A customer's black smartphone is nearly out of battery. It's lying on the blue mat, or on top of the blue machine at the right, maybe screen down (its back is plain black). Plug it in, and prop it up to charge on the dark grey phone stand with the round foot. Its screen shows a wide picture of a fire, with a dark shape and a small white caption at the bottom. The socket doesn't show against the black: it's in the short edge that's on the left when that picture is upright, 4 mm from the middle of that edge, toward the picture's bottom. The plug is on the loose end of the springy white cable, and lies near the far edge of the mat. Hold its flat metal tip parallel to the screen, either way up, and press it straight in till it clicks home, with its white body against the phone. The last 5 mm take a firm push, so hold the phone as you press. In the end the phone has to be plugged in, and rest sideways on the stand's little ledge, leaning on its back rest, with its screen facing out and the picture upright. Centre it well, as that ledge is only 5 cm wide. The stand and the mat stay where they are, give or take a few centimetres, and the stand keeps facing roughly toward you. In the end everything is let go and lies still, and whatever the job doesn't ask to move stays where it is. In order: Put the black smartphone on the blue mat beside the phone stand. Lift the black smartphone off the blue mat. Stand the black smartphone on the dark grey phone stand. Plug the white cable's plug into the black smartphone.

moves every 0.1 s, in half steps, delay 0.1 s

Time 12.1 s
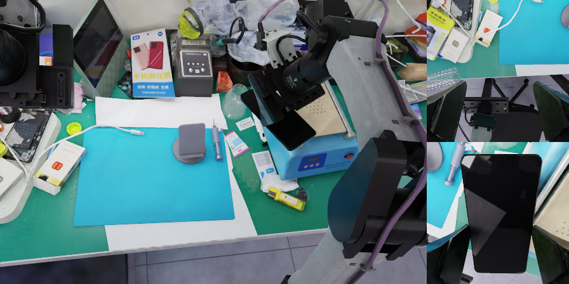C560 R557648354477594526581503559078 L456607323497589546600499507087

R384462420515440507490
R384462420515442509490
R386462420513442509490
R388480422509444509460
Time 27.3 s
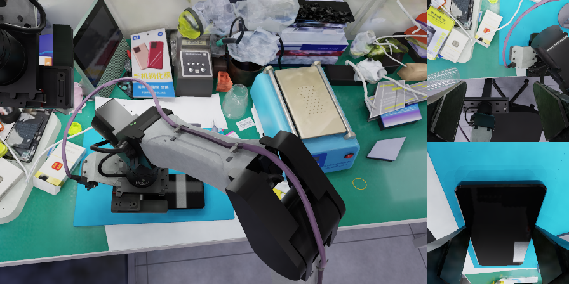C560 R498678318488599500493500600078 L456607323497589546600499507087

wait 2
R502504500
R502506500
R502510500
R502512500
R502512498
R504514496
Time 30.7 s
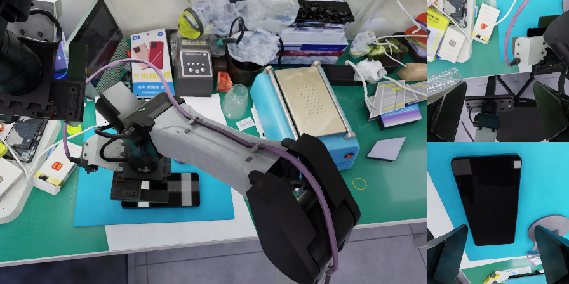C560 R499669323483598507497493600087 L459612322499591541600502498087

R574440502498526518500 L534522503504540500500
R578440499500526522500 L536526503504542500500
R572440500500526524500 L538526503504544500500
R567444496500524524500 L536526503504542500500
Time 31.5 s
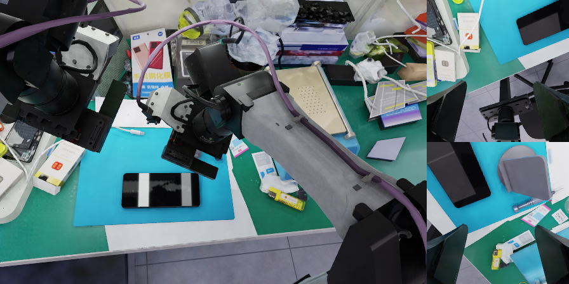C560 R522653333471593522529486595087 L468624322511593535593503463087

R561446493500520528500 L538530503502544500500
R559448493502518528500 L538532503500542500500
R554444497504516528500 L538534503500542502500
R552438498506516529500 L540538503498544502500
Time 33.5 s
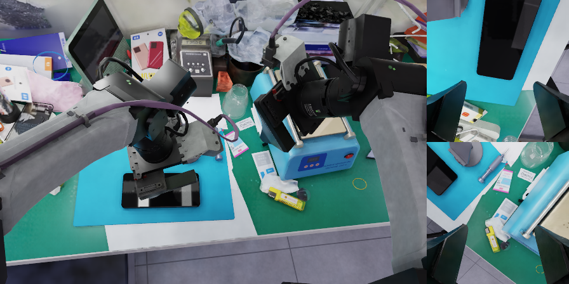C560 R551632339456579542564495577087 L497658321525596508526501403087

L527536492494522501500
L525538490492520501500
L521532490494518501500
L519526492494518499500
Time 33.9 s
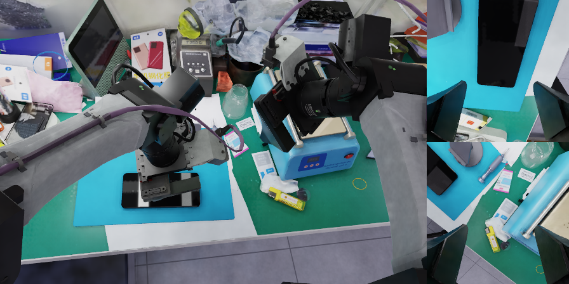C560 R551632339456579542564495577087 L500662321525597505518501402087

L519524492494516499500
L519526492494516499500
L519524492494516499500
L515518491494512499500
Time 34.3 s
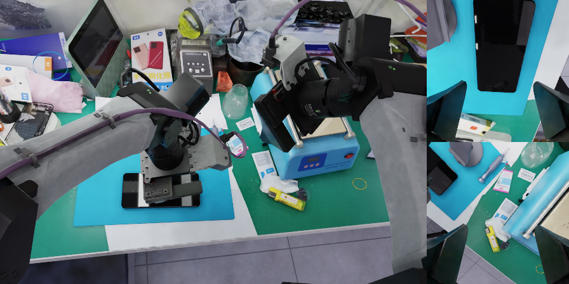C560 R551632339456579542564495577087 L501664321524597503513500401087

L511514493494510499500
L509510493496508498500
L509508493496506498500
L509508493496506498500
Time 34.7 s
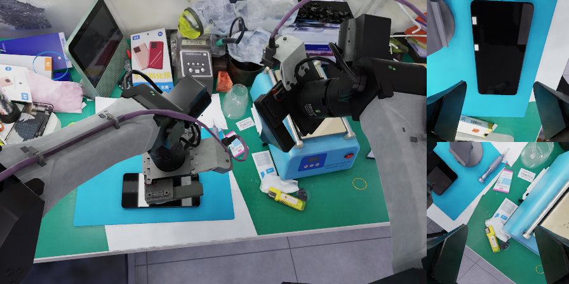C560 R551632339456579542564495577087 L502665321524597503510500401087

L507508491494506499500
L507508493494504499500
L504506494
L502502498
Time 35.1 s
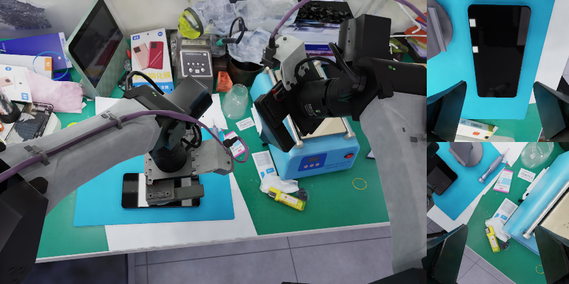C560 R551632339456579542564495577087 L503666321525597501509499400087

hold
hold
hold
hold
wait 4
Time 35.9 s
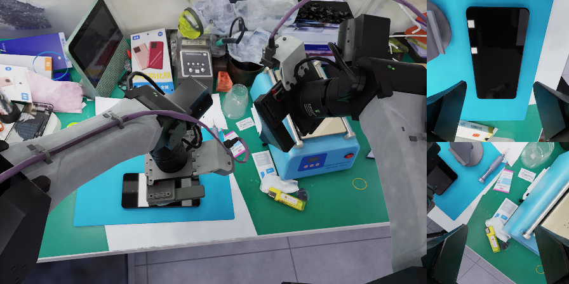C560 R551632339456579542564495577087 L503667320526597500508498400087

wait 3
L496514500499502516500
L492528501499502530500
L490530501499502530500
L480532498499500534500
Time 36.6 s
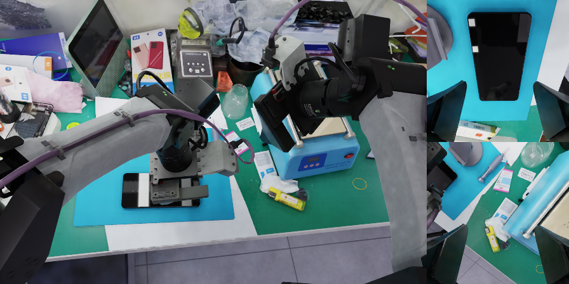C560 R551632339456579542564495577087 L505669321521598499506498400087

L474524500499498534500
L476520504501498534500
L476518500501496530500
L474518496500496524500
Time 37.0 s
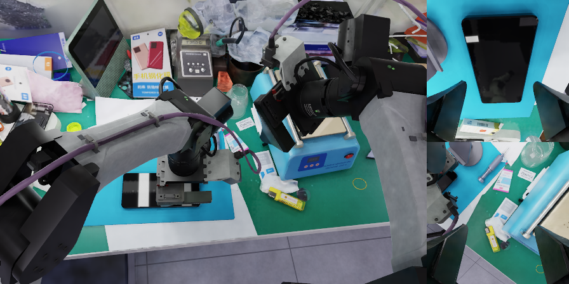C560 R551632339456579542564495577087 L505673322509600498503498400087

L476516496500494518500
L480516498501494512500
L482518496501494510500
L484514497501494510500
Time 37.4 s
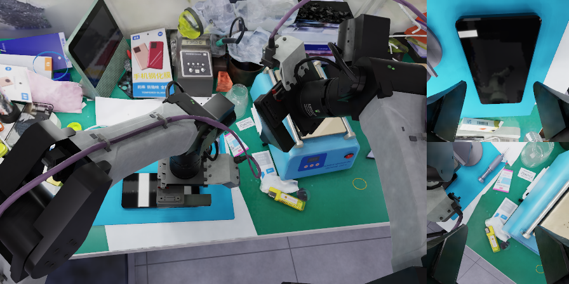C560 R551632339456579542564495577087 L504675321504600497503497400087

L484514497503494508500
L484514497501494508500
L484512497501494508500
L484512497501494508500
L484512497501494508500
L486512497501496508500
L490510497501498506500
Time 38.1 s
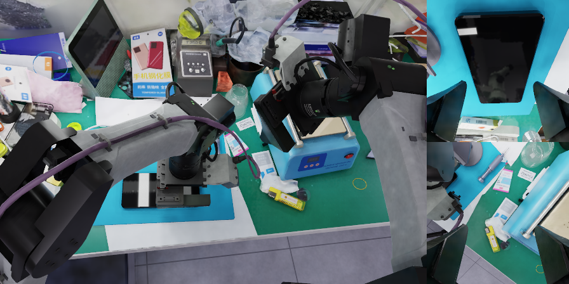C560 R551632339456579542564495577087 L503675321502600498504498400087

L496508500
hold
hold
hold
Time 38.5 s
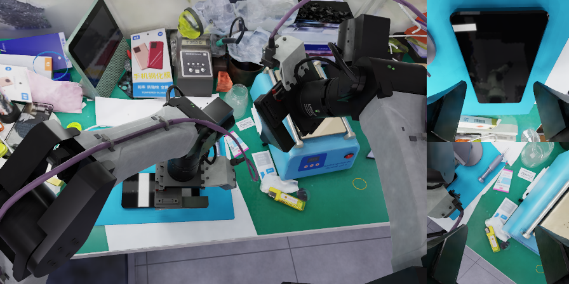C560 R551632339456579542564495577087 L502677321499600498505498400087

hold
hold
L498506498
L496510498
L496514498
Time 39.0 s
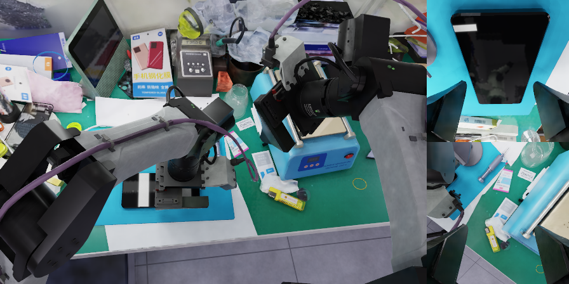C560 R551632339456579542564495577087 L502677321500600498505498400087

L498516500
L502516502
L502518504
L502512504
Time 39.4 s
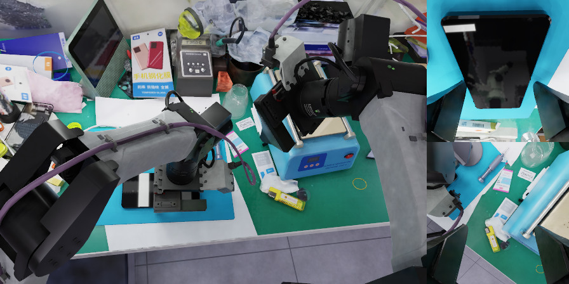C560 R551632339456579542564495577087 L501679320499600498505498400087

L502506504
L502506504
L502506504
L502506504
L502506504
L502506504
L502506502
L500506502
L500506502500498498460
L500506502500498498460
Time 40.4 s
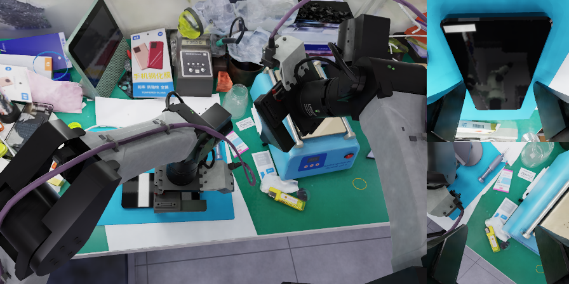C560 R551632339456579542564495577087 L501680321499600499505499400083

L500504496496500498460
L501504494496500500460
L501504494496500500460
L502504494
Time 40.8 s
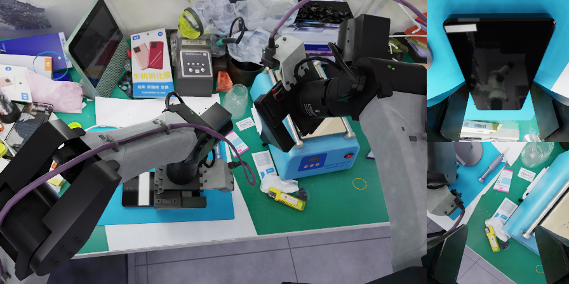C560 R551632339456579542564495577087 L501680321499600500505500400078

L501504494
L500504496
L500504496
L501504494
L501504494
L500504496
L500504496
L500478496
L502452496
L504420500502496482490
L508388505505494464490
R494492505488508521500 L513356509511490443490
R487484511476514542500 L515332513516488427490
R477476514465520559500 L521332514519488419490
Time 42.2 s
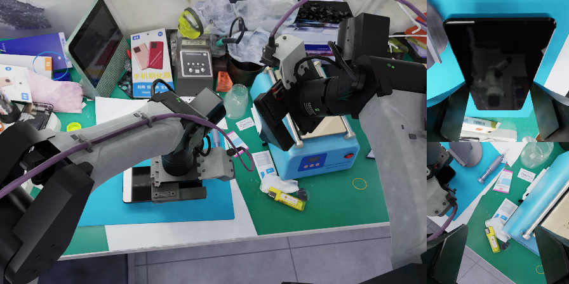C560 R551632340455579542565497576087 L501671323513599502511501401078

R472472504456524571500 L531344515521492415490
R460468493453522578500 L537364513521494415490
R455464488451522582500 L541372515524494412490
R451462488451522584500 L545378518526492408490
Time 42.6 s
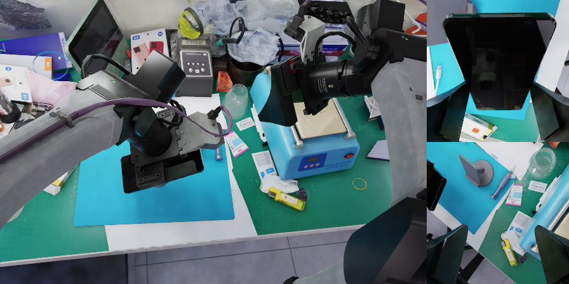C560 R550629346439570537570527566087 L501654325544589512520503402078

R451458490449522584500 L546374522530492406490
R449458492449524586500 L550368524534492403490
R448456496449524586500 L552360528538492401490
R438460501451524586500 L549352532540494401490
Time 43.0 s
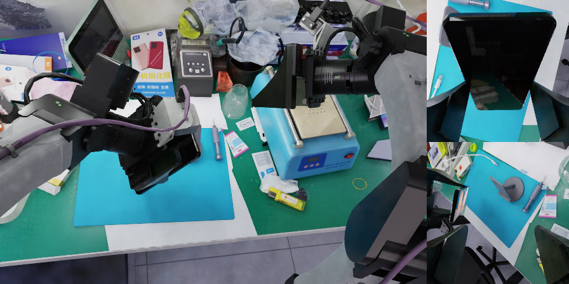C560 R544626348421552533562562548087 L502649325570567523532499405078

R427470508451524586500 L547342534545494399490
R413474513453524586500 L543330536549494400490
R398460518461524583500 L539322531553494400490
R388442523471522582500 L532328523551500424490
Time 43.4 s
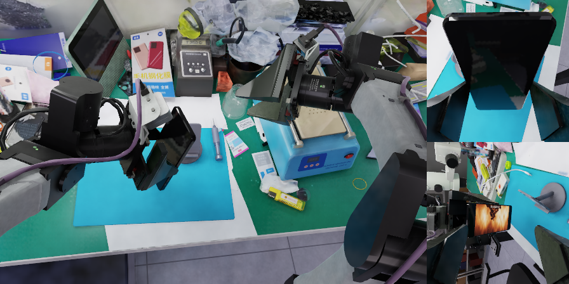C560 R535630349412532535539591516087 L505645328586536537543490410078

R381440526471526586500 L525340516549504444490
R402442514478520572500 L517362509543508462490
R425444504483516561500 L512388505536508475490
R450450502490514547500 L506410501530506482490
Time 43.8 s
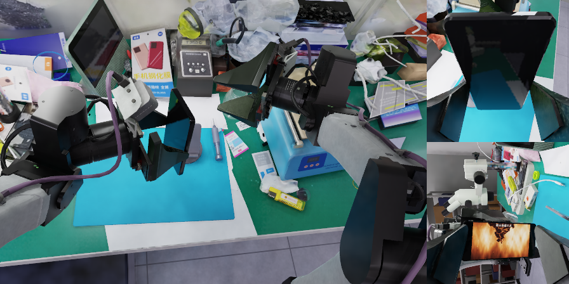C560 R523629352409515540518598503087 L508634331590512542543489410078

R476458504495510534500 L504424500525506486490
R495466508500510520500 L502428498525506488490
R505476508501508510500 L502434500523504490490
R504492504499506506500 L502442500521502494490
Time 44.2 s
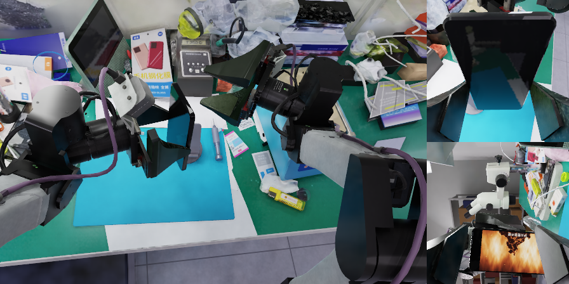C560 R517624352409503541503600499087 L508631331591508541542490410078

R504500502498506504500 L502452500516502495490
R504504502498506502500 L502466502512500497490
R504508502 L501480506506500499490
R504506500 L499490506
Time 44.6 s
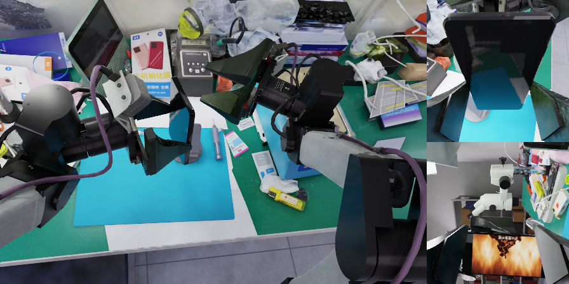C560 R518622352410500543500600500087 L508625330592502540540496408078

R502504500 L499496506
hold
L500504502
L498506502
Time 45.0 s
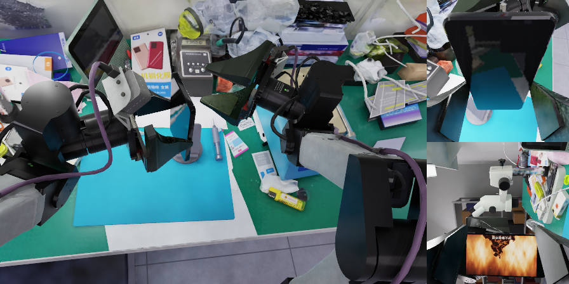C560 R518623352410501544500600499087 L508624331592500540540497408078

L498506502
L498506502
L500506500
L500506500
L500506500
L500506500
L500506500
L500504500
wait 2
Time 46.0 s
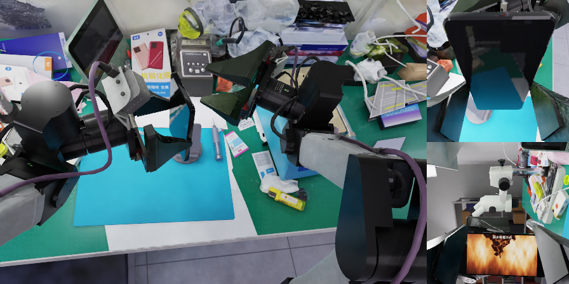C560 R518623353410501544500600499087 L508624331592501540540497408078

hold
hold
hold
L500500500529500512490
L500500500556498523490
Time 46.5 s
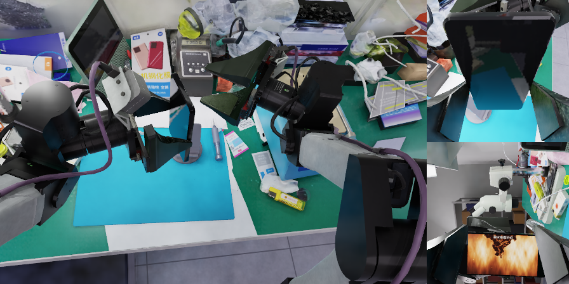C560 R518623353410501544500600499087 L508624331592501540540496408078

L500500500580498533490
L500502496593498538490
L499508494599498542490
L496508498603496543490
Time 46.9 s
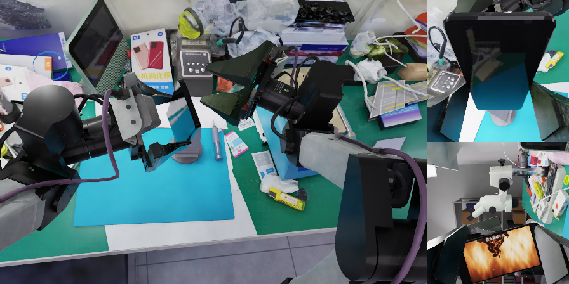C560 R518623353410501544500600499087 L509624331592501539536533413078

R487502493 L494502499605496541490
R473506484 L494496499609498541490
R462506479502502498500 L496492498611498541490
R456502478506504499500 L498488496613498542490
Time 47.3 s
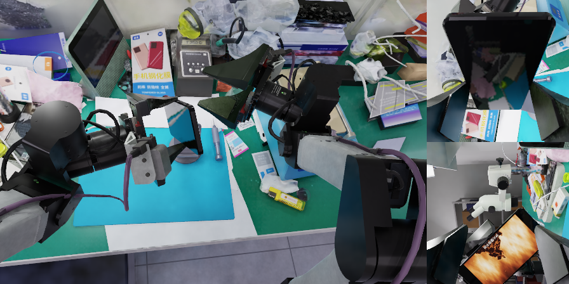C560 R516625351410502543501600497087 L508626331592502539525573437078

R465492485508506499500 L498492496611498541490
R474490494508506499500 L496496496611498541490
R482488500508506499500 L498500498582498531490
R482488498508506501500 L498504496553498518490
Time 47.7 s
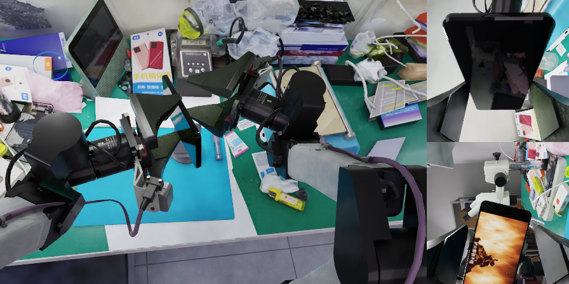C560 R510626348410503543501600497087 L508624332592501538508598479078

R486490499506504501500 L499504492531498509490
R492490499506504501500 L499508492520498506490
R498486504508502501500 L499514492512498505490
R498486502508502501500 L501516494508498503490
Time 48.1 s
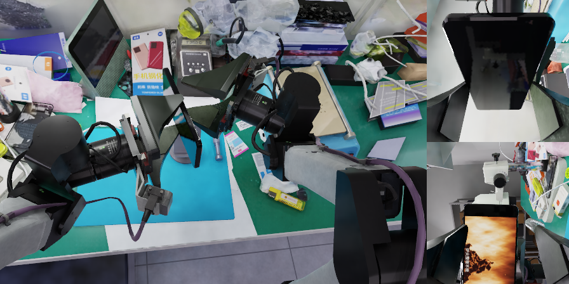C560 R508627347410503544502600496087 L508623332593499538503600494078

R498486502506502501500 L501514494
R498486502506502501500 L500508498
R498486502506502501500
R498490500 L500496500
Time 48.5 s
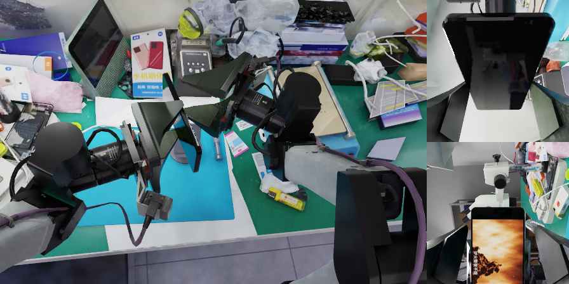C560 R508626347411503545502600497087 L508625331592500539501600498078

R498492500
R498496500
R500498500 L500504500
L500504500
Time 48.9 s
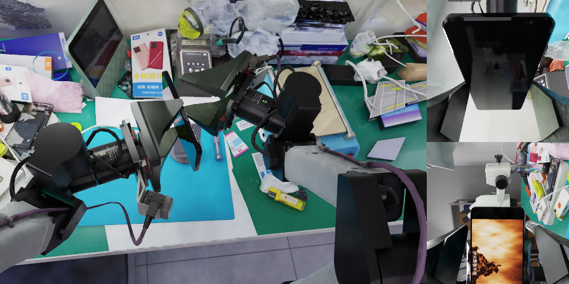C560 R508625347411502546502600499087 L508624331592499539502600499078

L500504500
L500504500
L500504500
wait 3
R498498500
R496496500
R494496499498502500500
R492494499
R486498497
R484502497
R482508495494502499500
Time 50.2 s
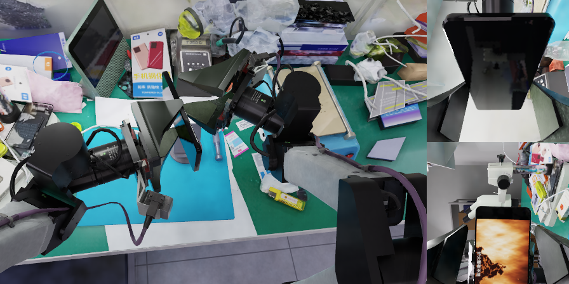C560 R507623347411501546501600501087 L508624331592499539502600499078

R482510495492502499500
R488510497492502499500
R487512493492500499500
R483512489492498501500
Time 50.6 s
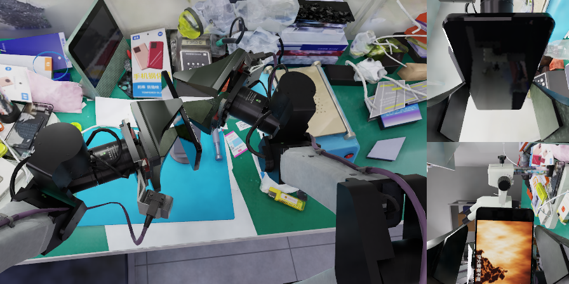C560 R505623347412500547502600502087 L508624331592499540502600499078

R483512489492498501500
R485510487492496501500
R487506487492496501500 L502500496
R487506487492494501500 L504498496
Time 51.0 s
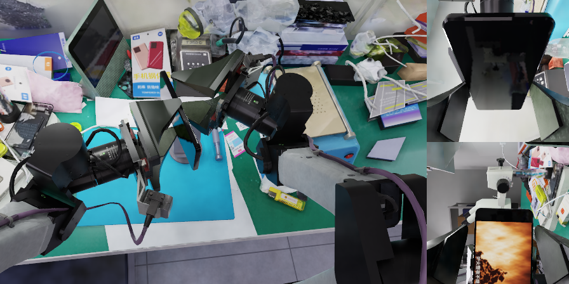C560 R504623347413501549502600501087 L508625332591499540502600498078

R487506485492494501500 L504498496
R487506485492494501500 L504498496
R489506487494494501500 L504498496
R489504487494492501500 L504498496
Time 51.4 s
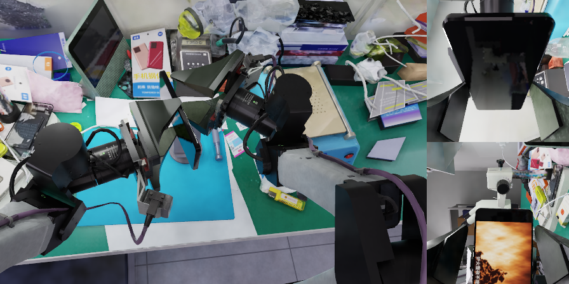C560 R504624347413501550502600501087 L508625332591499541502600498078

R491504487494492501500 L504498496
R491504487494492501500 L504498496
R497506490494492501500 L504498496
R503506492494492501500 L504498496
R505506492494492501500 L504498496
R508508495494492501500 L504498496
R514508497494492501500 L504498496
R516508497494492501500 L504498496
R514508499494494501500 L502498498
